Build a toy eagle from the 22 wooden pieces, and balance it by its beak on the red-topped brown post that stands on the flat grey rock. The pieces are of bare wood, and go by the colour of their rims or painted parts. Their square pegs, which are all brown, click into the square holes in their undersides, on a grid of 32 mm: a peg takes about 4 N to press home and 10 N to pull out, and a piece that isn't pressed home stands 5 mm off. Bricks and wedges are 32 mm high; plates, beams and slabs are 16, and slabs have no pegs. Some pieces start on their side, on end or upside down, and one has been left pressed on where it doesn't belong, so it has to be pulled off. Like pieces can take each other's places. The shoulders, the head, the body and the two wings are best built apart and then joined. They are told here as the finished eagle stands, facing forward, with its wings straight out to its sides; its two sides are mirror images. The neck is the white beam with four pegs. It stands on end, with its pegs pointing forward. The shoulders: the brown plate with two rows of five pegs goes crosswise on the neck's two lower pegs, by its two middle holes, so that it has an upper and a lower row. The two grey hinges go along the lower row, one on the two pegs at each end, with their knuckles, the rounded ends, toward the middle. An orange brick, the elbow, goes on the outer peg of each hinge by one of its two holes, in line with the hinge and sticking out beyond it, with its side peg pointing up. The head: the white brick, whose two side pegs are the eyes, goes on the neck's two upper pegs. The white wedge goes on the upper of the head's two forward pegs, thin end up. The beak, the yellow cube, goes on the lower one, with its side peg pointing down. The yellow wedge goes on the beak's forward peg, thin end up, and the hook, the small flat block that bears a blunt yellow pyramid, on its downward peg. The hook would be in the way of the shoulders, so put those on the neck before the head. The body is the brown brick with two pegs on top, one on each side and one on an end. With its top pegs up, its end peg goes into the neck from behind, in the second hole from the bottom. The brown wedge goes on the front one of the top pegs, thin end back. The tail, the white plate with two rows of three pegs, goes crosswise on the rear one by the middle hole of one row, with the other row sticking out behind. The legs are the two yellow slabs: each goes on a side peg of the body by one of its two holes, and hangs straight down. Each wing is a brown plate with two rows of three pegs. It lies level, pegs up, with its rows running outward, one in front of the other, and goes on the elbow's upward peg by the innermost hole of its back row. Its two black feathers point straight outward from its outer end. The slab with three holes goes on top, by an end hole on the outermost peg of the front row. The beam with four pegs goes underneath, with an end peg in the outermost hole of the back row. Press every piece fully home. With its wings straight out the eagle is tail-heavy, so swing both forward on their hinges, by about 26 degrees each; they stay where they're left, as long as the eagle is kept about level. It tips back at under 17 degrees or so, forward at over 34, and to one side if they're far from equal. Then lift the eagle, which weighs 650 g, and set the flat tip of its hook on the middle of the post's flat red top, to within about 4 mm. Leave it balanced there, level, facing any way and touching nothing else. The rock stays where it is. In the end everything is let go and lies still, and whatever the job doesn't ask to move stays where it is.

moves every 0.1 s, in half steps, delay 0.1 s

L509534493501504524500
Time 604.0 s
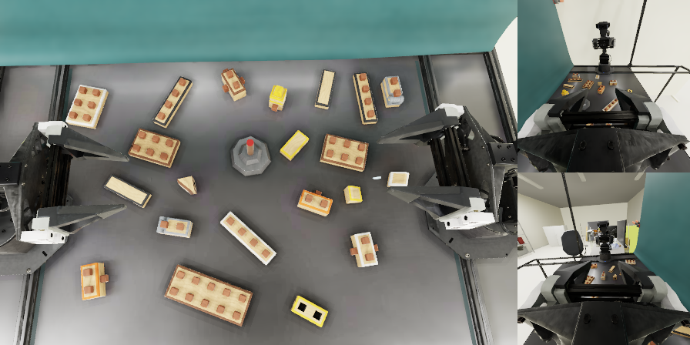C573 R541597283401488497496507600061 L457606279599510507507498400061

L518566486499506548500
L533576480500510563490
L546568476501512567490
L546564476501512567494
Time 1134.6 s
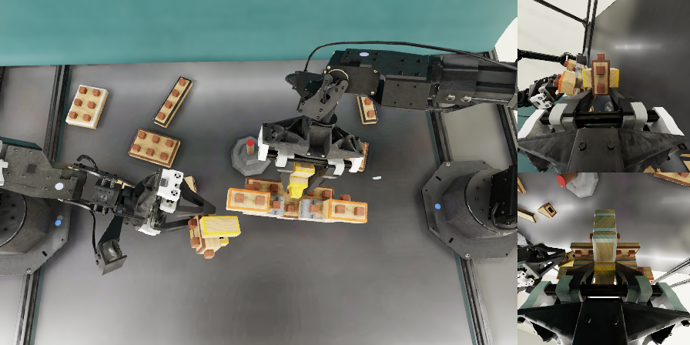C573 R518637285481589459598519496030 L481644275589545488454583469031

R491518493534474549490 L494516548464436544490
R485514490536470549490 L485508548462432541490
R479504477536468549490 L473502551460426539490
R474498466536464549490 L463500549460424539490
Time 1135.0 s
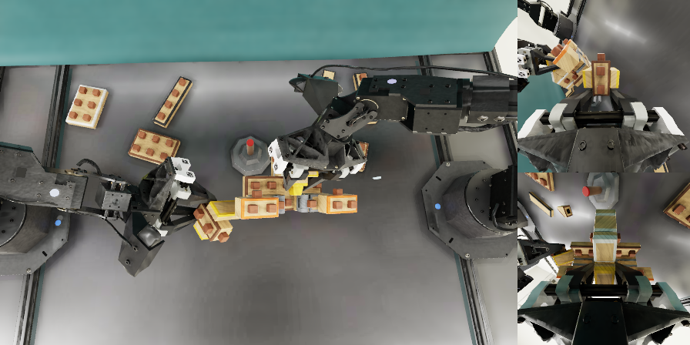C573 R517643288460589476587545521030 L480645280573568507454557432031

R475494464538466546490 L453494534462428539490
R473490478540468546490 L447492517460430539490
R472484484540470546490 L436484497462434539490
R473482494540472544490 L428480480464436542490
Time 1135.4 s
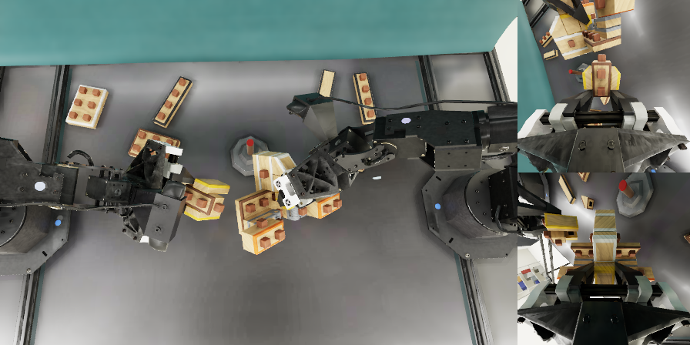C573 R514644282445582484569555547030 L472643284554582516476534409031

R475482491539474542490 L417472469466438544490
R478484483539474538490 L410466462465438546490
R479484479536476535490 L407466457471444547490
R475478476538474535490 L405468455475448547490
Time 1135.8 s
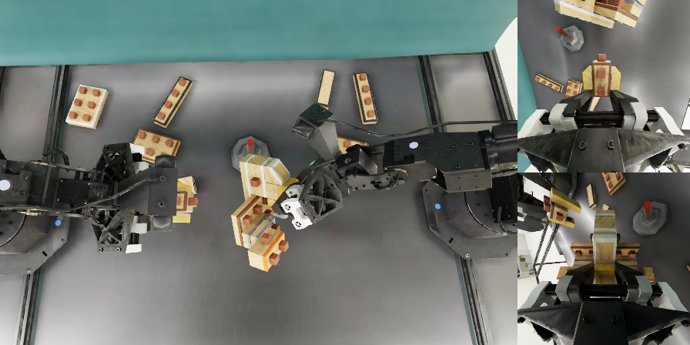C573 R511644280431572491548554569030 L458636277527596513508511401031

R469464488537478537490 L452496465485468532490
R466456495539480540490 L497526475494486517490
R464452497539482540490 L524534487499496510490
R465450493539484540490 L534530490499498506490
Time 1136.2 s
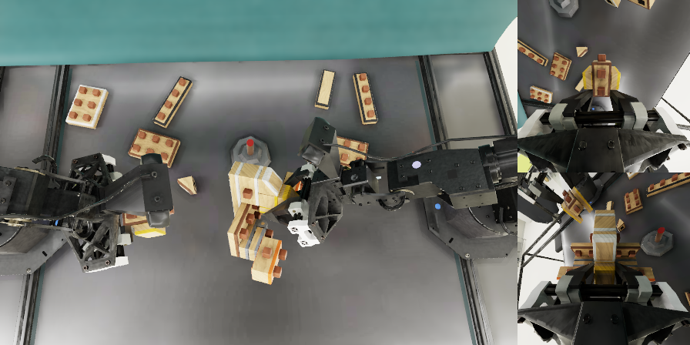C573 R505639278417556496524542588030 L452635271511599507524505403031

R468454485537484539490 L531522496501498506490
R471462476537484537490 L525522497501498506490
R470458472541482538490 L516520500501498506490
R468452465545482540490 L512516502501496506490
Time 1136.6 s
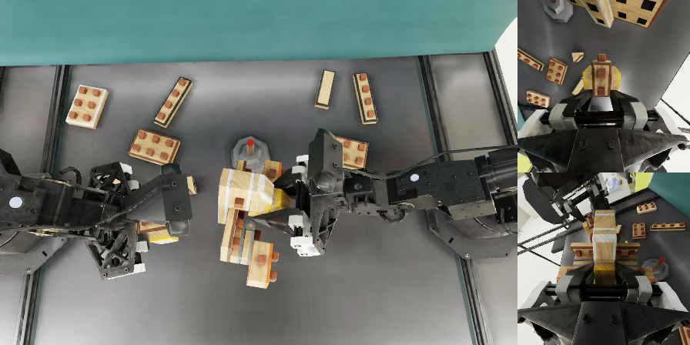C573 R500633275408539497507523597030 L457637269511599507524504403031

R464472469541484540490 L508514503501496506490
R462496471537486537490 L503514505501498506490
R474532486521492525490 L499514506501498506490
R488556496510496515490 L499512508501498506490
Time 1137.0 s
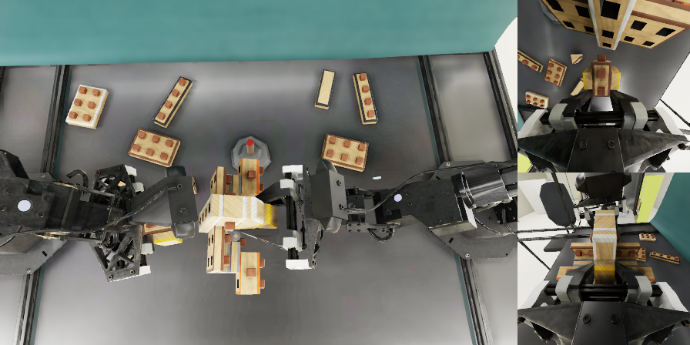C573 R495633271403523496497503600030 L458637268511599507524504403031

R495554507503498508490 L501510508501498506490
R498544512 L499512506501498506490
R498524516 L499514508501498506490
R498518516 L499514508501498506490
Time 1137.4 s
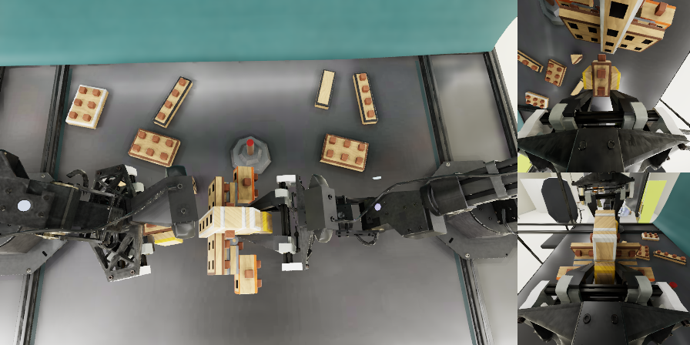C573 R494643271402521495495500600030 L458637268511599507524504403031

R498508514499502506490 L499514508501498506490
R501504510 L499512508501498506490
R499496508 L497512508501496506490
R497490506499500506490 L497514508501498508490
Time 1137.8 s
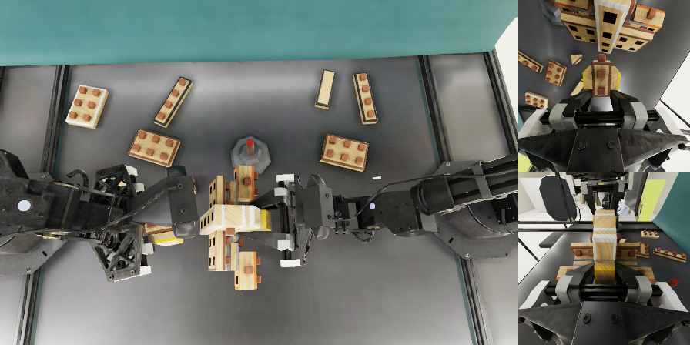C573 R494647272402521495495500600030 L458637268511599507524504403031

R501492506 L499512508501498506490
R501492508 L497514510501496508490
R499490506 L499512508501498506490
R499490508 L497514508501498508490
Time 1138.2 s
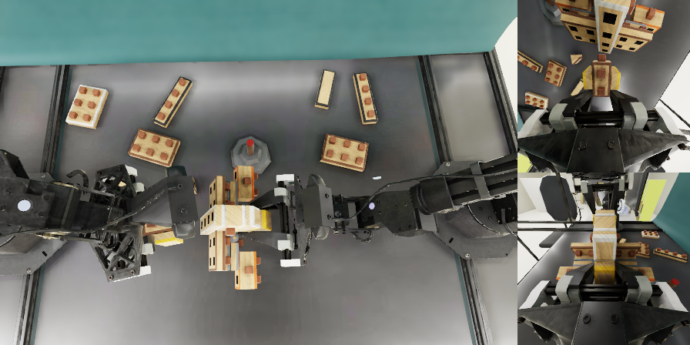C573 R494647272402521495495500600030 L458637268511599507524504403031

R501492506 L499512510501498506490
R499490506 L499512508501498506490
R499490506 L497514510501496508490
R497486506497502506490 L497514510503498508490
R499490506 L497512508501498506490
R499490504 L497514508501498506490
R499488506 L497514508501498506490
R499488504 L499512508501498506490
R499488504 L499512508501498506490
R501490506 L497514508501496508490
R499490504 L499512508501498506490
R499488504 L499512508501498506490
R501490504 L499512508501498506490
R499488504 L497512508501498506490
R499488504 L499512508501498506490
R499488504 L499512508501498506490
R499488506499500506490 L499512508501496506490
R499492504 L499512510501496506490
R499490506 L499512508501498506490
R499490508 L499512508501498506490
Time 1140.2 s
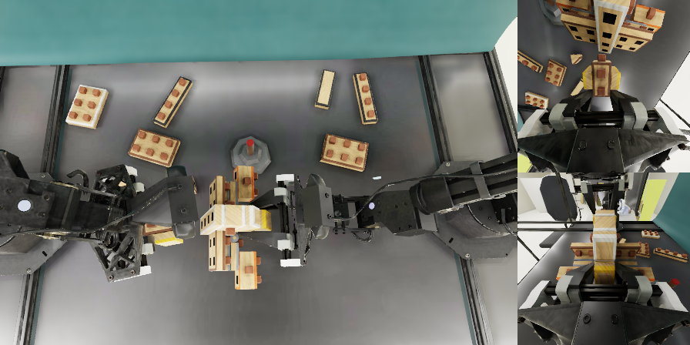C573 R494647272402521495494500600030 L458637268511599507524504403031

R499490508 L499512508501498506490
R499488506499502506490 L499518508503496506490
R499490506 L499526508503496506490
R499490506 L501530510505496507490
R499492506 L497532508505496509490
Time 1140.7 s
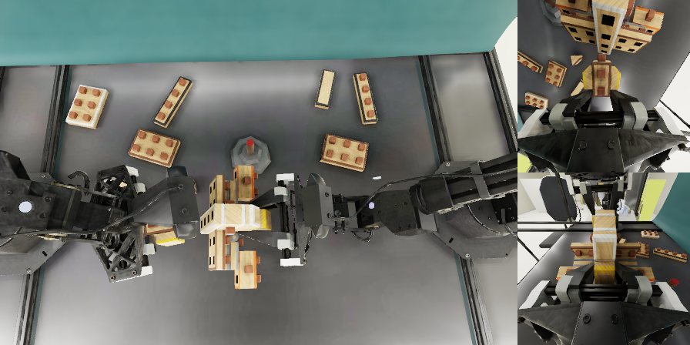C573 R494647272402521495495500600030 L459638268512599508525504403031

R499490504 L495538509505494509490
R499490504 L491540509505494509490
R499490504 L491538509505496509490
R499488504 L491532505503496510490
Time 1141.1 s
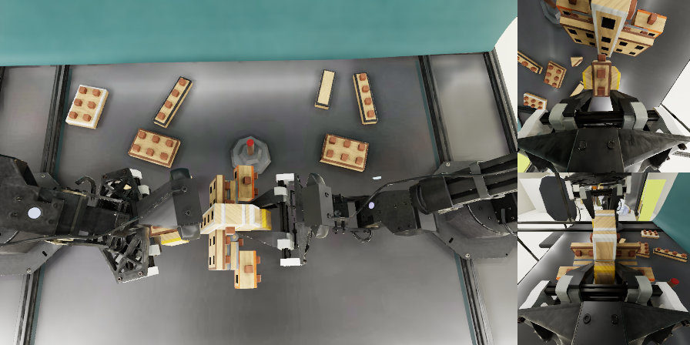C573 R494647272402520495495500600030 L460640268513599509526506404031

R501492504 L493526505503496510490
R501492504 L496526501503498510490
R499490504 L500524502503498510490
R499490504 L503522505503498508490
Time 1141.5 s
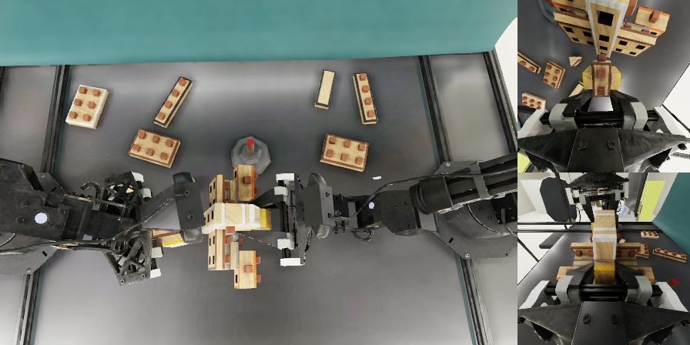C573 R494647272402520495495500600030 L460642267511599510526507404031

R500492502 L507516507503496506490
R500490502 L509514507503498506490
R500492500 L507512507501498506490
R500488502 L505514509501498506490
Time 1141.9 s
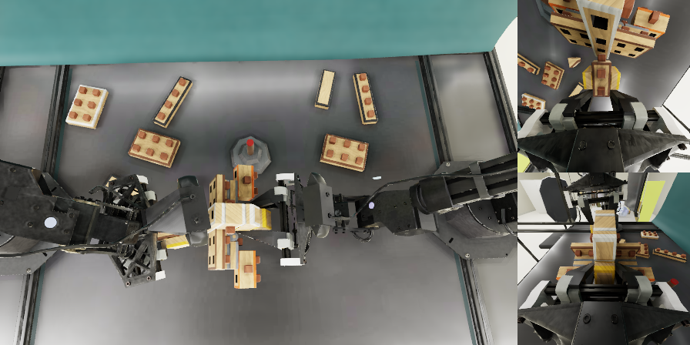C573 R494647272402520495495500600030 L461643267511599510527507404031

R500492500 L507514509501498506490
R500492502 L505514511501496506490
R500490502 L504514513501496506490
R498488502 L504510513501498504490
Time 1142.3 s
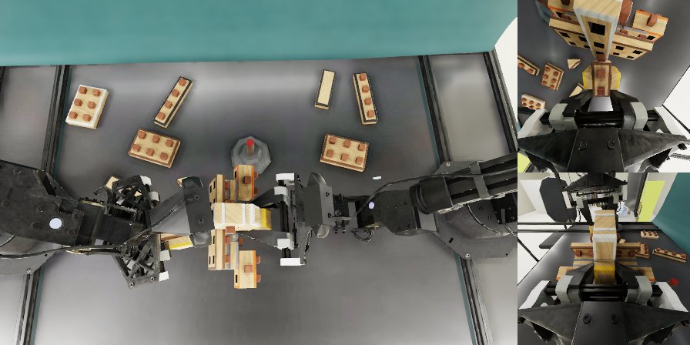C573 R494647272402520495495500600030 L462643267511599510527507404031

R500492502 L506512513
R500490502 L507512511501498506490
R497492504 L500500500500500500490
R498490502 L500500500
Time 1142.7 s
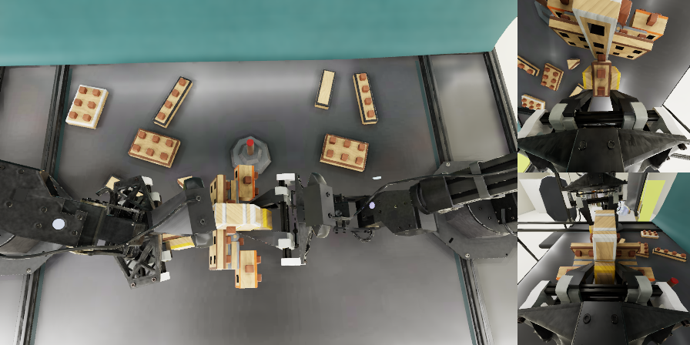C573 R494647272402520495495500600030 L462643267510599510526507404031

R498488502 L504498503
R498488502 L499506506
R497486504 L499506508
R497488504 L499506508
R497490504 L496518516501498506490
R498490502 L495532522502496512490
R498488502 L496530518503496510490
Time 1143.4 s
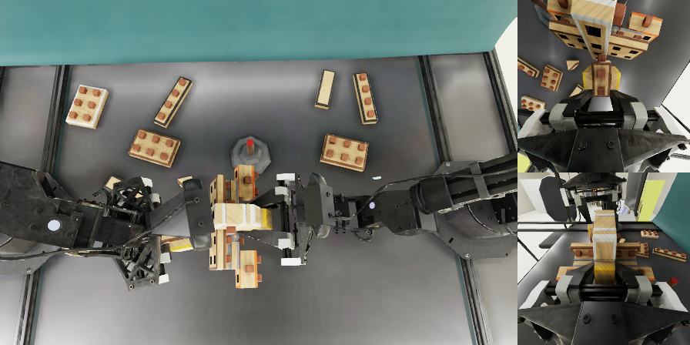C573 R494647272402520495495500600030 L463642266512599510525506403031

R495486503 L496528512503496510490
R496486501 L496524512501496508490
R496486501 L494524511501496508490
R496484501 L494526513503496508490
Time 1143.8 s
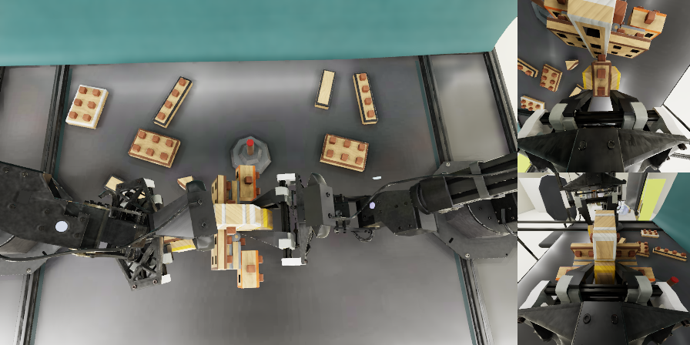C573 R495648272402521495495500600030 L463644266510599510525507403031

R495486503 L494530517503496508490
R496486501 L493532519503496508490
R494486503 L491532519503496508490
R494480503499500506490 L494526517503496508490
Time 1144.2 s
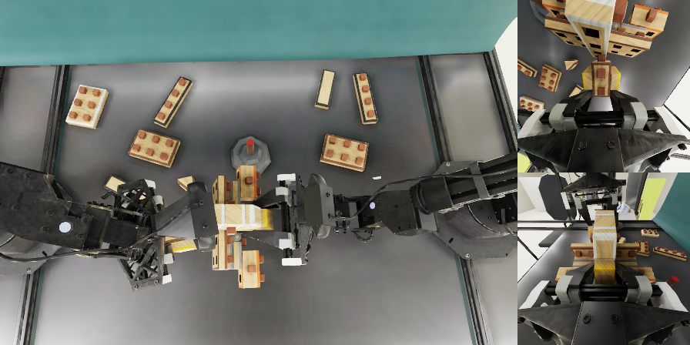C573 R495648272402521495495500600030 L463645266510599510525507403031

R494482503499500506490 L492522517503496510490
R494482503499500506490 L491518519500500512490
R494480503499502506490 L493516519498504516490
R494480503499502506490 L497510524496506518490
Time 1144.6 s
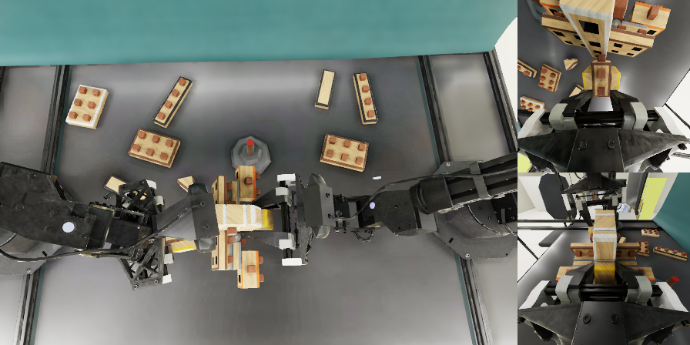C573 R495648272402522495495500600030 L462646266507599509522507403031

R494482501499500506490 L501508524495506520490
R494480499499500508490 L505506523495506520490
R494478501499500508490 L505506523495506520490
R494478501499500508490 L505504523496506518490
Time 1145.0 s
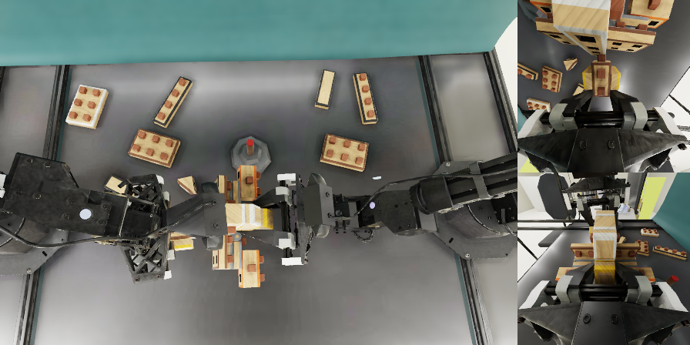C573 R495648273403522496495500600030 L462645268500600506515506401031

R494480499499500508490 L505502523496504516490
R494480499499500508490 L507502525496502512490
R494480501499500508490 L505504525497500510490
R496482501499500506490 L505504525499496508490
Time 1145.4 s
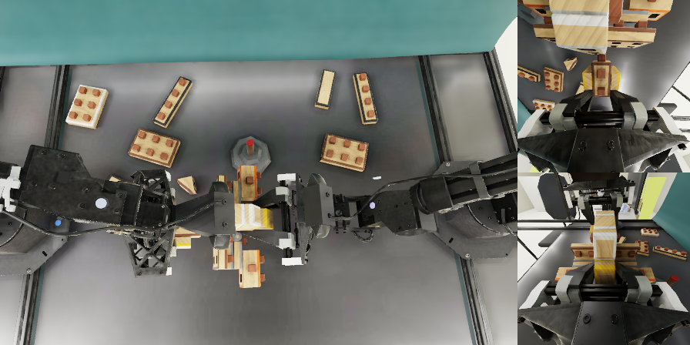C573 R495648273403522495495500600030 L462644269493600503509503400031

R494478501499500508490 L507504525501494504490
R494478499499500508490 L505508523501494504490
R494480499499500506490 L505508523502494502490
R494480499499500508490 L505508521502494502490
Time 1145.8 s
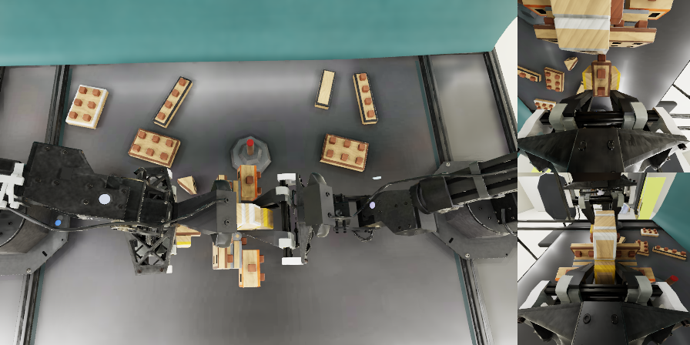C573 R495648273403522496496500600030 L462644269492600503509503400031

R494482501499500506490 L505508523502494502490
R494480499499500508490 L500500500500500500490
R494478497499498508490 L500500500
R494480499499498508490
R494482501499500506490 L501502506
R494482503499500506490 L501504508
R494480503499502506490 L501504508
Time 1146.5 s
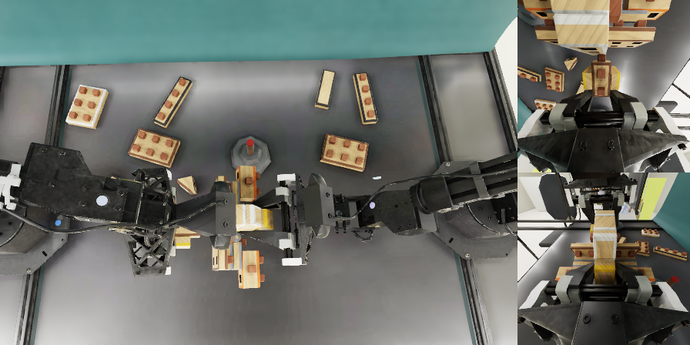C573 R495648272402522495495500600030 L462643269492600503508503400031

R494480501499500506490 L501506508
R494480503499502506490 L499504508
R494480501499500506490 L501506508
R494478501499500508490 L499504508
R494480501499500508490 L501504508
R494478503499502508490 L501504506
R494480503499500506490 L501504510
R494482501499500506490 L499504508
R494478501499500508490 L501504510
R494480503499502508490 L499506508
R494480501499500506490 L499504506
R494478501499500508490 L499506510
R494480501499500508490 L499506508
R494480501499500508490 L499506508
R494478501499500508490 L501506510
R494480503499500506490 L501504508
R494480501499500506490 L501504508
R494480501499500506490 L499506508
R494480503499502508490 L501506508
R494478503499500508490 L499506508
R494480503499500508490 L499506508
R494480501499500506490 L499506508
R494482503499502506490 L501506510
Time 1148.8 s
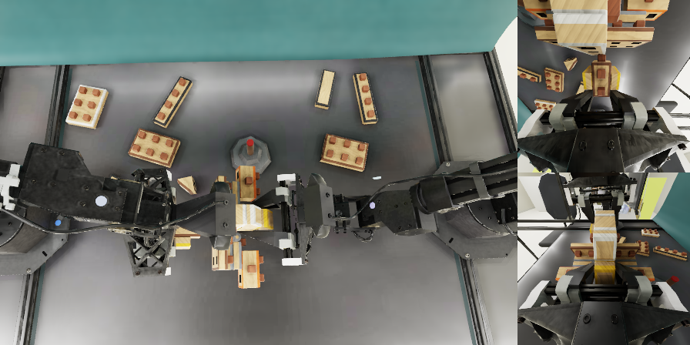C573 R495648272403522495495500600030 L463643268493600503508503400031

R494480503499502506490 L501506510
R494480501499500508490 L501506510
R494478501499500508490 L501504510
R494478503499500508490 L503506510
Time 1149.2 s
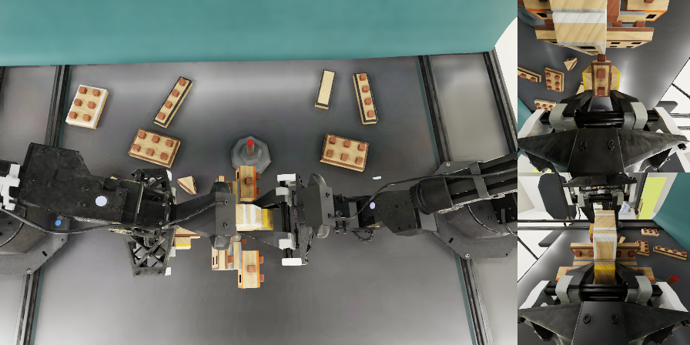C573 R495648272403522495495500600030 L463643268493600503508503400031

R494480501499500506490 L507506511
R492476503499500508490 L509510511
R492474503499500508490 L511508512
R490470503499500510490 L513510512
R490470501499500510490 L516508512
R489470505499502510490 L517508510502492498490
R489470505499502510490 L515506510504488499490
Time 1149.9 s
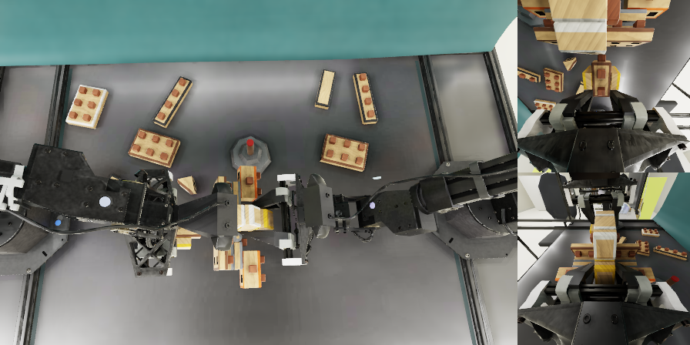C573 R495649272403522495495500600030 L463644268492600503508503400031

R488466502498500512490 L515508508505488493490
R488466500498500512490 L515512508504490488490
R487464504498502512490 L516512514502498488490
R487464506498502512490 L515508520499506490490
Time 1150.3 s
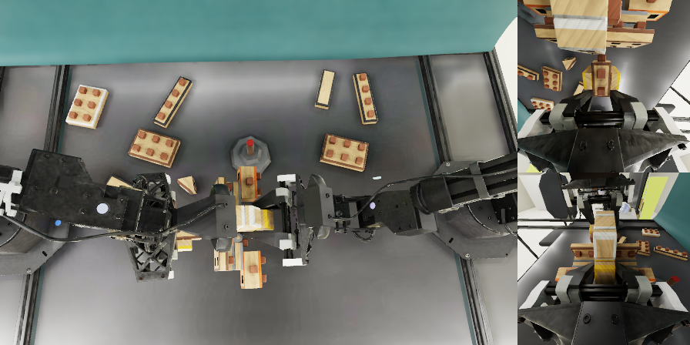C573 R495649272403522495494499600030 L463644267494600504512504401031

R500500500500500500490 L500500500500500500490
R500500500 L500500500500500500490
hold
R498492500 L501502504
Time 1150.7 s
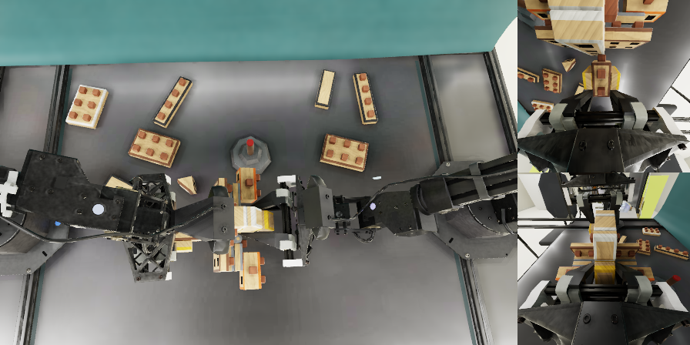C573 R495649272403523495495500600030 L463644267496600504509504401031

R498494500 L501502504
R498492500 L499504506
R496492499 L499502508
R498492500 L478490513501490508490
R498494500 L459476521502482516490
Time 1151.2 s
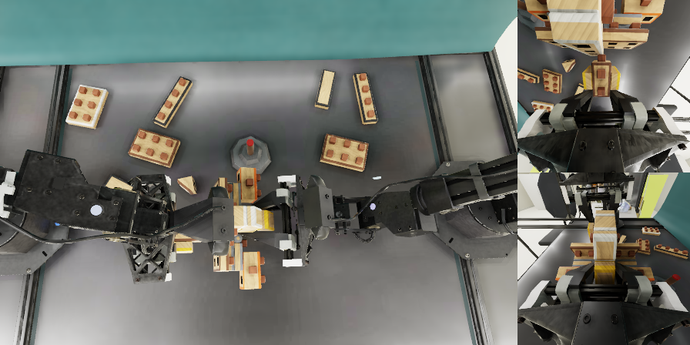C573 R495649272403523495495500600030 L463643267496600504510504401031

R496490499 L433464529503470525490
R498494500 L421460534502464531490
R498490500 L446474529501472522490
R496492497 L471492520500486514490
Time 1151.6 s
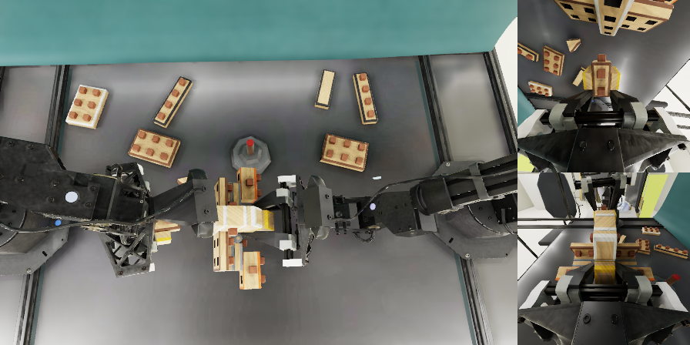C573 R495649272403523495495500600030 L452637270484599503524507403031

R496492497 L505508505501494506490
R496492499 L525516497501494506490
R498492498 L533520494499494506490
R498490498 L533522492499496506490
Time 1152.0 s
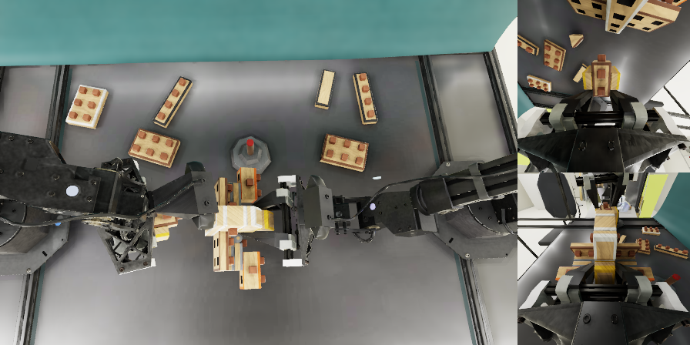C573 R495649272403523495495500600030 L455637269483599503526507404031

R498492500 L527518496501498506490
R498490500 L521518497501498506490
R498490500 L514514500501496506490
R496490497 L508514503501496506490
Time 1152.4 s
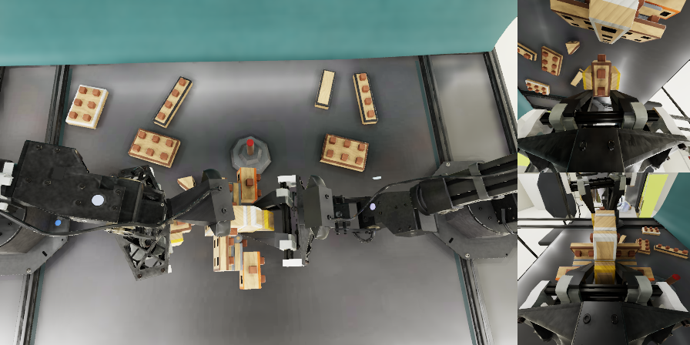C573 R495649272403523495495500600030 L459638268483599503526507404031

R496492499 L503512505499496506490
R498490502 L501510506499498506490
R496490501 L497512508501496508490
R496492497 L497510506501498506490
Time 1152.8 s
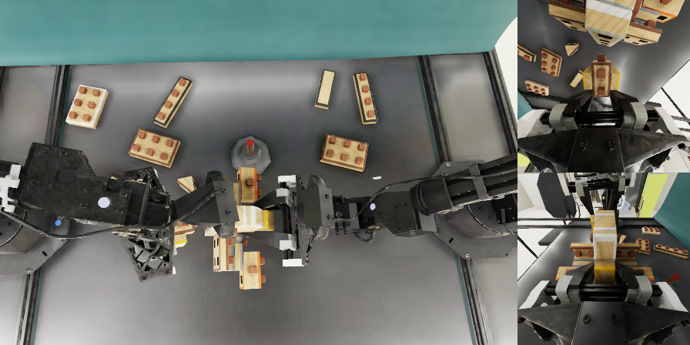C573 R495650272403523495495500600030 L460639267483599503526507404031

R496490497 L497512508501498508490
R496490497 L497510508501496506490
R498492500 L497510508501498506490
R496490499 L497508508499498506490
R496490497 L495510507501496508490
R498492498 L495510507501496506490
R498492498 L497508508501498506490
R498492500 L497510508501498506490
R498490498 L495510505501498506490
R498492500 L497510508501498506490
R498490500 L497510508501498506490
R496490499 L497508508501498506490
R498492500 L495510505501498508490
R496490497 L495508505501496506490
R496490497 L495510507501496506490
R496490499 L495510505501498506490
R498490498 L495510507501498506490
R498490498 L497510510501498506490
R498494500 L495510505499498506490
R498490498 L495510507501498508490
R498492500 L495512505501498508490
R498492498 L494512513498498514490
R496490499 L494518517497502522490
R496490499 L493518521494502527490
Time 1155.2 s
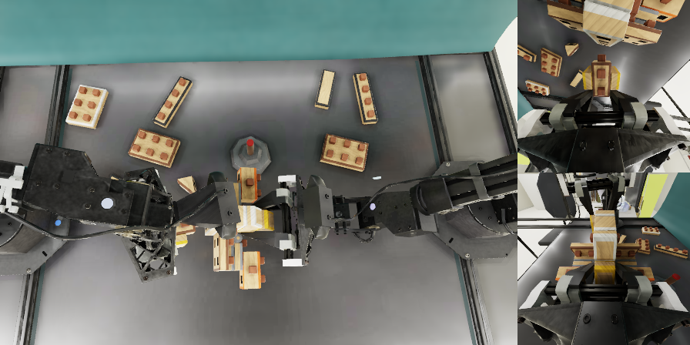C573 R495650272403523495495500600030 L460639267480598503524507403031

R498490500 L493516523495500524490
R498494498 L498512518498496516490
R496490497 L499512510499496510490
R496490497 L501512504499496508490
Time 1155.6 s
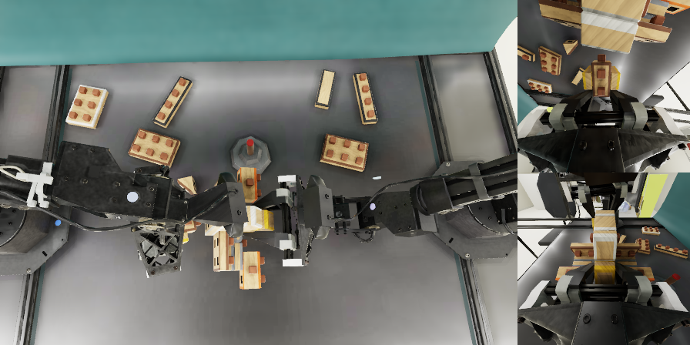C573 R495650272403523495495500600030 L460640268473596501522507403031

R496490497 L504512503499496506490
R496490499 L505514505501496508490
R496488499 L505514505501496508490
R496490499 L505514505501498506490
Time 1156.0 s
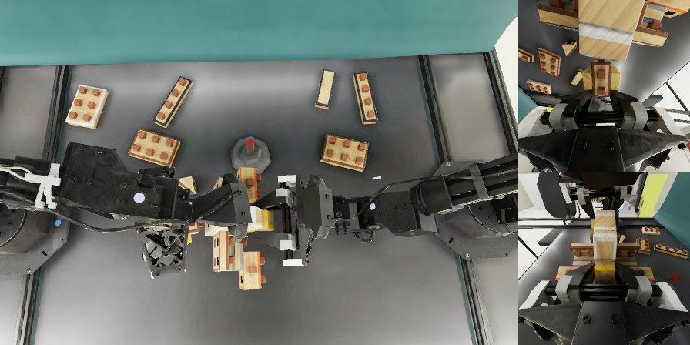C573 R495650272403523495495500600030 L462641268473596501523507403031

R498492498 L503514505499498506490
R496490497 L503512506499498506490
R498490498 L503510508501498506490
R496490499 L503512510501496506490
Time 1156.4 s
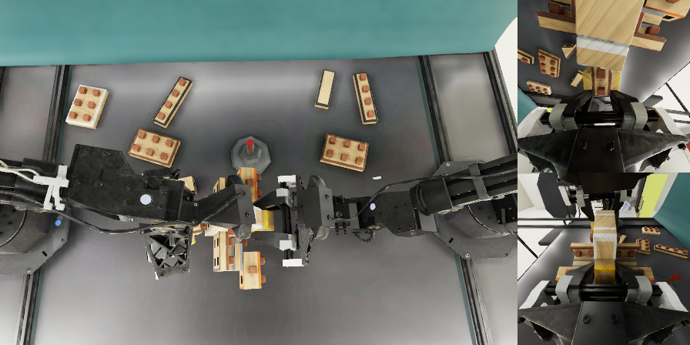C573 R495650272403523495495500600030 L463642268473596501523507403031

R496490501 L501512506499496506490
R498492500 L503510508499498506490
R498494500 L503512510501498506490
R498492500 L502510512501496506490
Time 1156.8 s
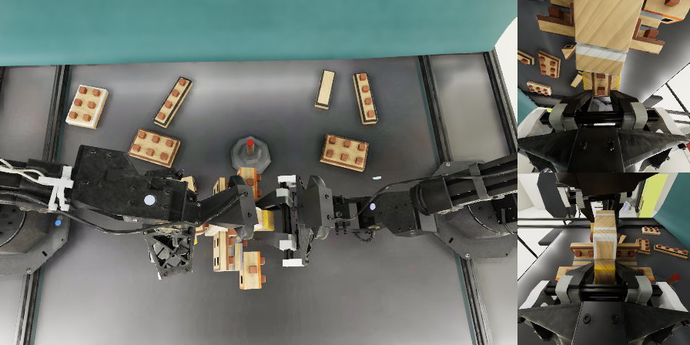C573 R495650272403523495495500600030 L464642268472596501523507403031

R496490499 L500500500500500500490
R498492500
R498490500
R498492502 L495502503
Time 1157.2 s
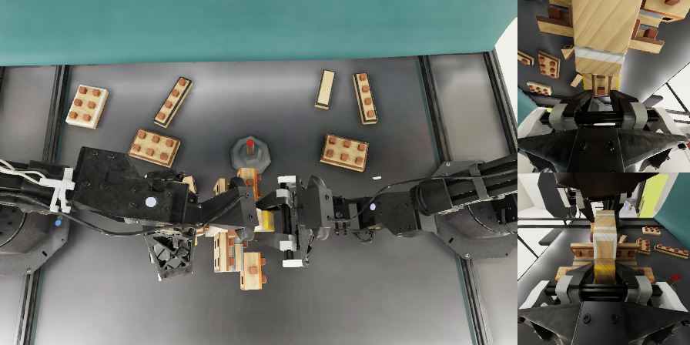C573 R495650272403523495495500600030 L464642267472596501522507403031

R498490502 L493502505
R498490502 L493502507
R498492502 L491504505
R497492504 L489504507
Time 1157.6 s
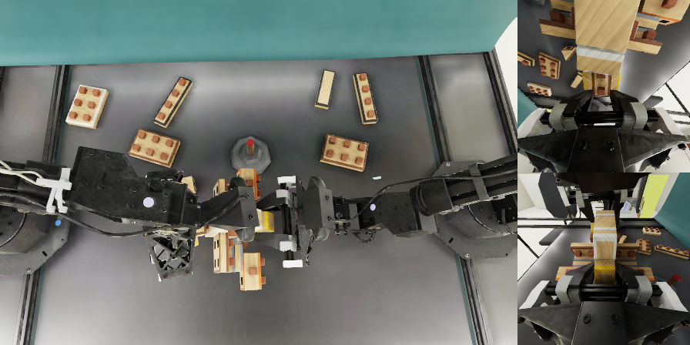C573 R495649272403523495494500600030 L464642267474597501522507403031

R498492502 L489504505
R498492502 L487510504501496510490
R498492502 L489518505500496514490
R498492502 L494518497498498512490
R498490502 L499518494498498512490
R495488503 L503512494499498510490
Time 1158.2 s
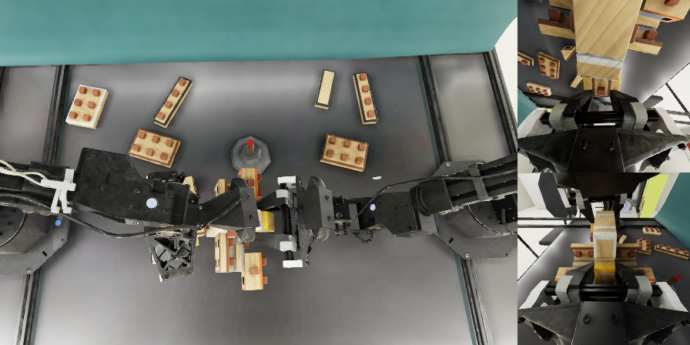C573 R495650271403523495494500600030 L464642267473596501522507403031

R497492504 L501508496499498508490
R495488503 L502506500501498506490
R495488503 L503502505
R497488506 L505500505
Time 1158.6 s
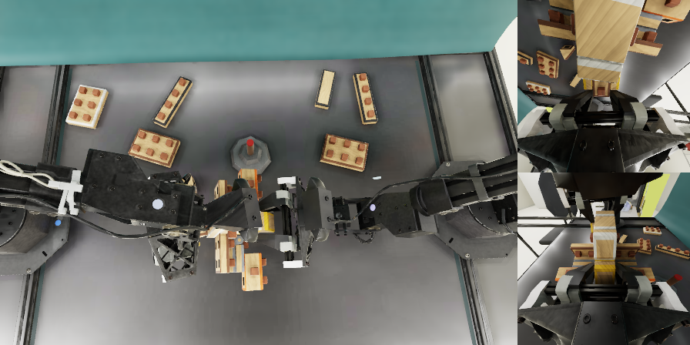C573 R496650271403524494494499600030 L465642267471596501523508403031

R497488506 L507500505
R495488503 L505502507
R497490504 L501504504500500500490
R497490504 L503508506499504496490
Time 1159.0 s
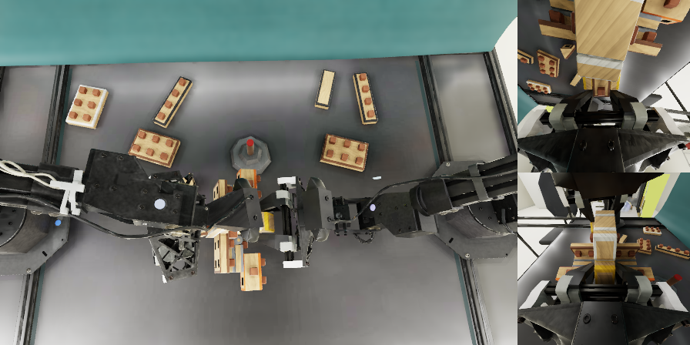C573 R496650271403524494494499600030 L465642267470595501523508403031

R497490504 L501510506499508494490
R495488505 L499512510497512490490
R493484505 L496512512498512488490
R495488507 L496512514498512488490
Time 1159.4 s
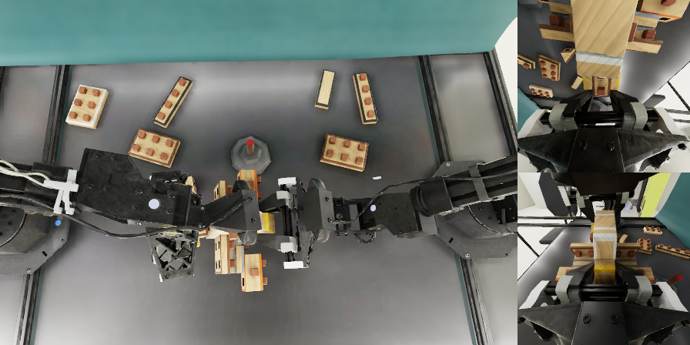C573 R496650271403524494494499600030 L465643267475597502517506402031

R495488505 L496512514498512488490
R495486507 L498510516498510488490
R495488507 L498510516498508488490
R495488507 L496512516499506492490
